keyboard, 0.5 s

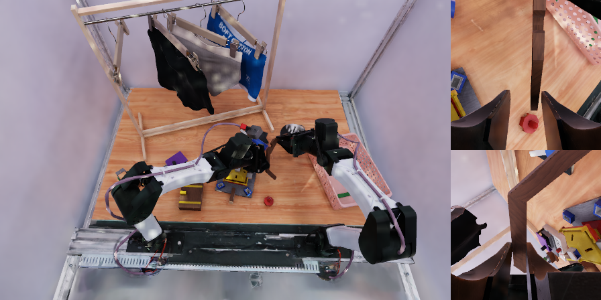R 203 769 504, -44 58 68, 10 79 -61, 14. L 137 810 428, 74 50 45, 67 -51 -54, 33. Camera 956, -1 86 51, 100 1 0

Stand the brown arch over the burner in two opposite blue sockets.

R> x14 L> d1 r1 s1 x33
